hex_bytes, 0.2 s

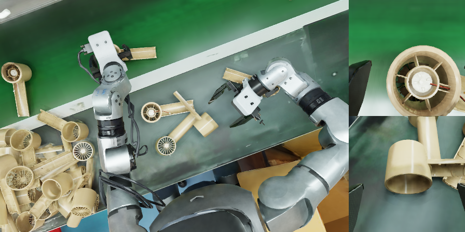R 131 624 6, -64 54 -55, -67 -2 75, 80. L -181 652 177, -30 71 64, 93 8 35, 79. Camera 699, 0 100 0, 100 0 0

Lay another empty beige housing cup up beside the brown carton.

7FA7FD8038087FD80105D8698046B27DA7FD813057
